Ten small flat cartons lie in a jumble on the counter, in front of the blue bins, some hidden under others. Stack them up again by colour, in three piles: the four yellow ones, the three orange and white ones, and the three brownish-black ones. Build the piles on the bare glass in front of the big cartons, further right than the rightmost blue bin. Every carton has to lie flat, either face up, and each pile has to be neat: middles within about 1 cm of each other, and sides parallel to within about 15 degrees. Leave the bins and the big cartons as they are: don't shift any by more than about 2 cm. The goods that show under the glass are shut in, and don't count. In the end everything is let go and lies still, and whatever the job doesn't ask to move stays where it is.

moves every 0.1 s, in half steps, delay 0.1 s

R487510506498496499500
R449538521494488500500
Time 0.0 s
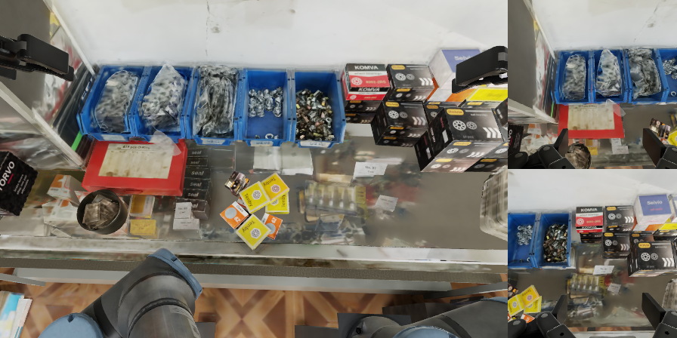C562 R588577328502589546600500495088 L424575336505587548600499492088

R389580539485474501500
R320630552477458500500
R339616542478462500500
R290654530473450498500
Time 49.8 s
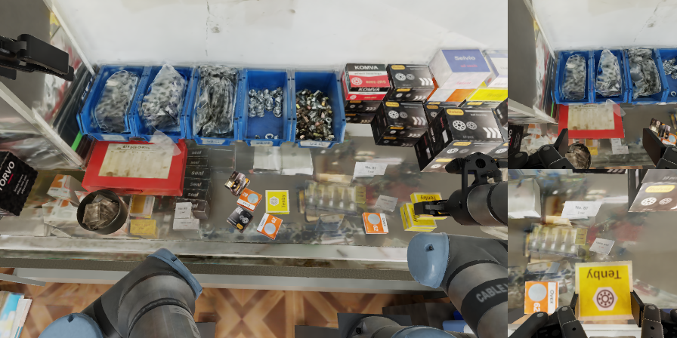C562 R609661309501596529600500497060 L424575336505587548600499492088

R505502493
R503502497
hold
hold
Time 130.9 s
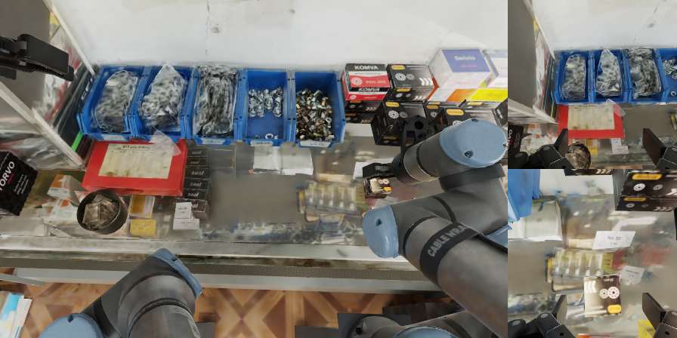C562 R587661333501596529600500495088 L424575336505587548600499492088

R499466502
R499478502
R499488502
R499494502
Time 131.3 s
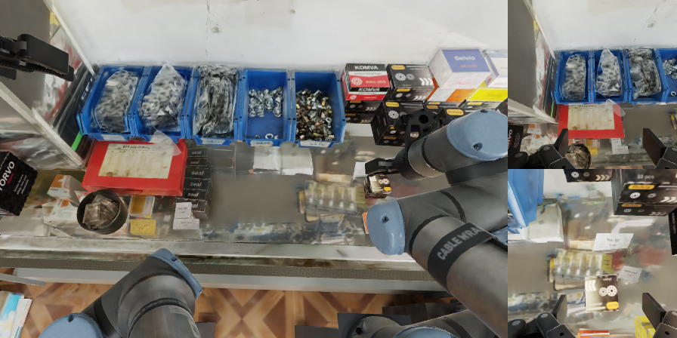C562 R587656333501596529600500495088 L424575336505587548600499492088

hold
hold
hold
hold
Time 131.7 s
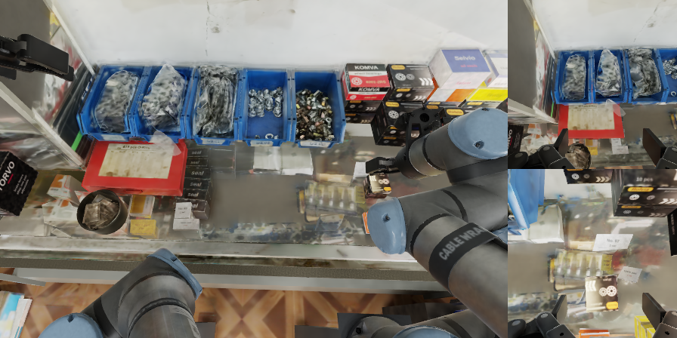C562 R587656333501596530600500495088 L424575336505587548600499492088

hold
R500498500
R499490504494500500500
R498478506489500500500
R498460510483500500500
R498442510476500502500
R499426508471500502500
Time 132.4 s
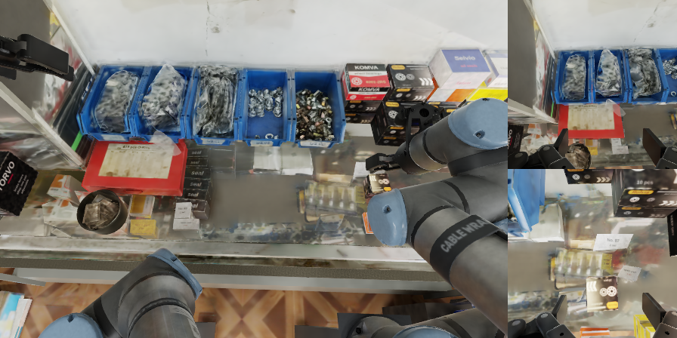C562 R587653334501597526600500495088 L424575336505587548600499492088

R499412504468500501500
R501402496467500502500
R502398490467500502500
R504400484470500501500
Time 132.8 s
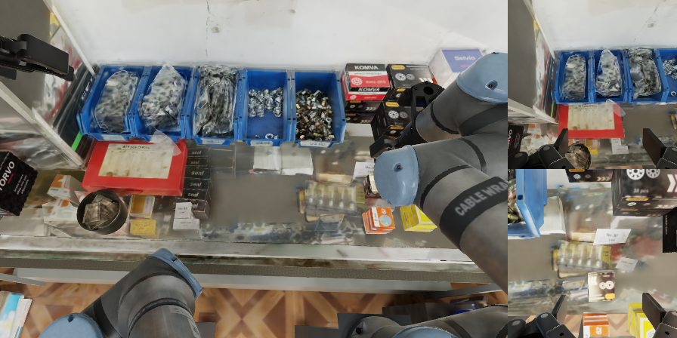C562 R586643335501599514600500495088 L424575336505587548600499492088

R503412482474500501500
R502430484480500501500
R502454488487500501500
R501472492491500501500
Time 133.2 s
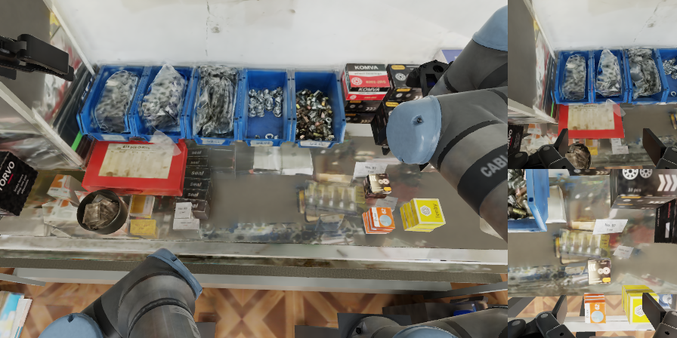C562 R587633333500600503600500495088 L424575336505587548600499492088

R502486494
R501494496
hold
hold
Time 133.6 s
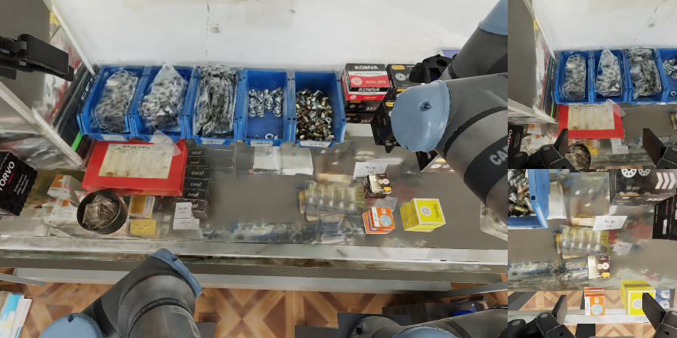C562 R587630333500600500600500495088 L424575336505587548600499492088

hold
hold
hold
hold
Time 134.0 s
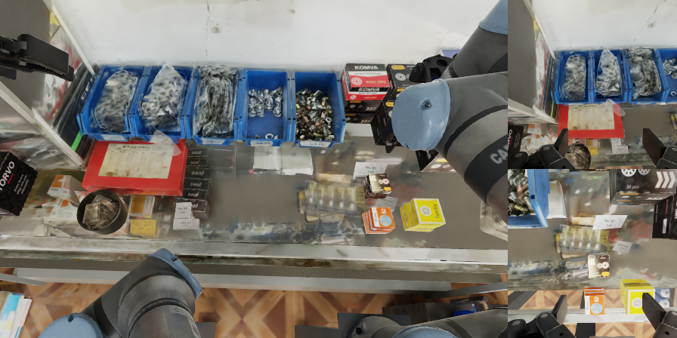C562 R587630332500600500600500495088 L424575336505587548600499492088

hold
hold
hold
hold
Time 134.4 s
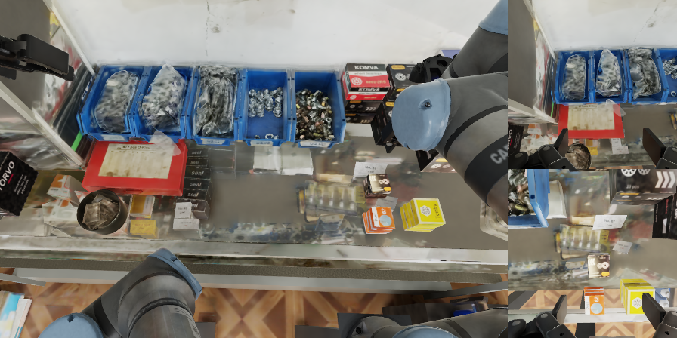C562 R587630332500600500600500495088 L424575336505587548600499492088

hold
hold
hold
hold
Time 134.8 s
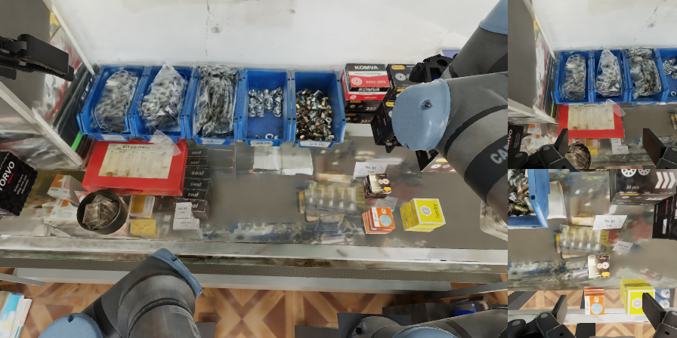C562 R587630332500600500600500495088 L424575336505587548600499492088

done
